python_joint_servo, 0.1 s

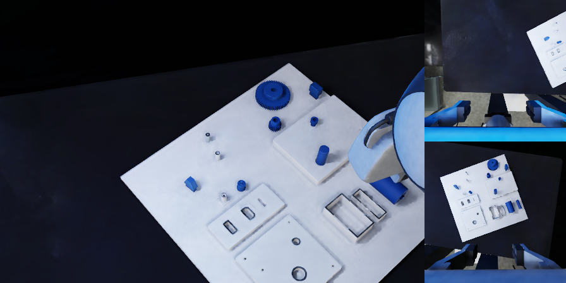R joints 0 -25 -4 -158 -1 134 36, 368 -269 259, 1 1 -100, 12 -99 -1, 50. L joints 0 -38 1 -160 0 119 46, 321 258 307, -4 0 -100, 0 -100 0, 78. Camera 128 27 750, 54 -13 -83, -23 -97 0
right.servo_j([0.007, -0.436, -0.067, -2.765, -0.018, 2.346, 0.620])
right.gripper.move(0.050)
left.servo_j([0.007, -0.663, 0.017, -2.785, 0.008, 2.084, 0.805])
left.gripper.move(0.078)

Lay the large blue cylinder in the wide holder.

right.servo_j([0.006, -0.279, -0.104, -2.737, -0.034, 2.464, 0.517])
right.gripper.move(0.051)
